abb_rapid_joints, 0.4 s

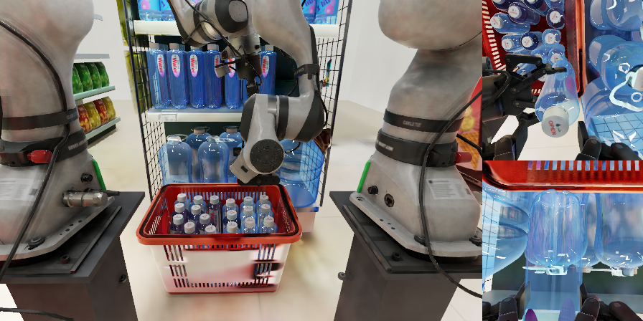R joints 27 44 28 -150 -129 88 -6, 369 -68 437, 95 0 -33, 0 100 -2, 58. L joints -14 11 -32 -137 -8 154 -123, 359 -73 564, -2 -21 -98, 100 -8 -1, 61. Camera -424 -3 735, 92 -2 -39, -2 -100 1
T_ROB_R: MoveAbsJ [27.2,43.9,28.4,-149.9,-128.9,87.8,-6.5], vmax, fine, tool0;
T_ROB_R: g_MoveTo 57.9;
T_ROB_L: MoveAbsJ [-13.8,11.2,-31.9,-136.8,-8.4,153.8,-123.4], vmax, fine, tool0;
T_ROB_L: g_MoveTo 60.9;

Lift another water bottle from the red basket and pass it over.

T_ROB_R: MoveAbsJ [26.3,41.9,28.7,-151.0,-128.7,88.6,-6.1], vmax, fine, tool0;
T_ROB_R: g_MoveTo 17.7;
T_ROB_L: MoveAbsJ [-9.8,6.7,-32.9,-141.4,-14.7,153.1,-111.6], vmax, fine, tool0;
T_ROB_L: g_MoveTo 60.4;
